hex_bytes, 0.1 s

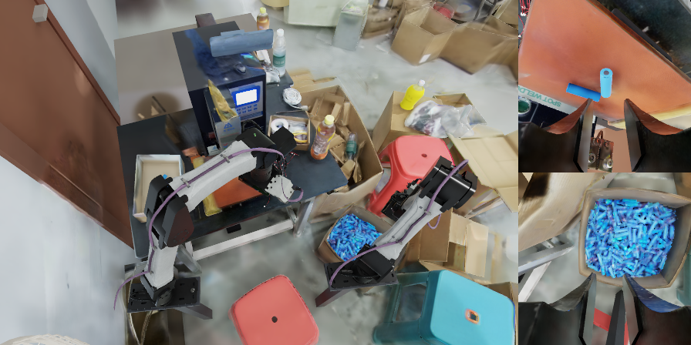R 500 1008 442, 24 79 56, 81 16 -56, 28. L -40 728 440, -3 98 20, -55 15 -82, 32. Camera 887, -2 85 53, 100 2 0

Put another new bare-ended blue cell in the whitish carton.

800800800800800800ADF7FF80D8227EC7F47FAA21
